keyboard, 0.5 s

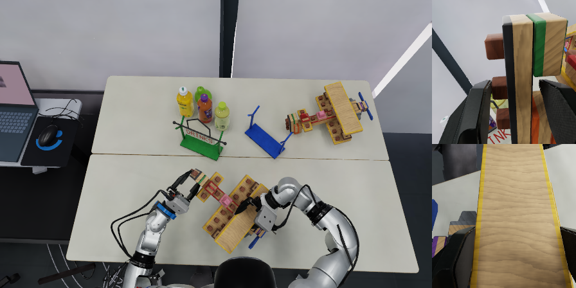R 75 875 178, -67 65 -35, -72 -46 52, 63. L -74 794 285, 65 -19 74, 70 52 -48, 36. Camera 1048, -1 90 44, 100 2 0

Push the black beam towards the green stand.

R> d6 r1 s2 k4 e4 l1 x15 L> a26 f14 s32 k2 e2 j1
